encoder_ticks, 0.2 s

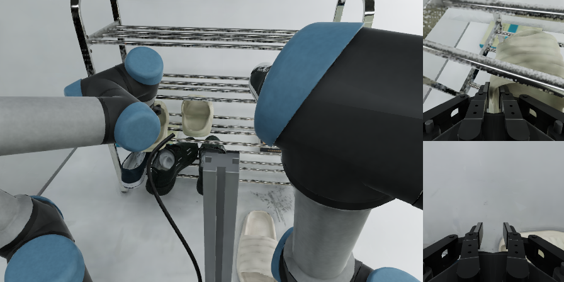R joints -215 -108 131 -113 -90 56, 348 -376 184, -1 1 -100, -100 2 1, 30. L joints -225 -114 131 -116 -51 -61, 437 275 284, 53 37 -76, 38 -91 -18, 12. Camera -244 -20 693, 82 9 -57, 10 -99 0
-396,824,3537,762,1025,2687,30,-509,746,3543,731,1472,1359,12

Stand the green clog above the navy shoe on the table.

-396,824,3537,762,1025,2687,30,-523,735,3543,756,1469,1335,0
